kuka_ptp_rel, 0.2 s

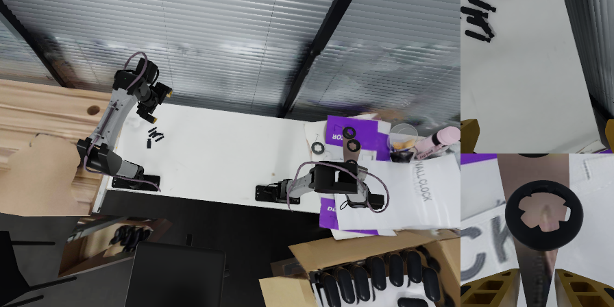R joints -93 100 47 -25 -47 -73, 106 -619 29, 73 -19 -65, -25 -97 0, 25. L joints -15 81 86 -81 10 -80, 260 209 222, 19 -23 -95, 87 -41 27, 93. Camera -237 -35 1199, 32 -4 -95, 8 -99 7

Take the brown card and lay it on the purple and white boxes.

R: PTP_REL {A1 0.43, A2 -0.24, A3 0.10, A4 -0.15, A5 1.53, A6 0.14}
R: GRIP(55.9)
L: GRIP(93.6)
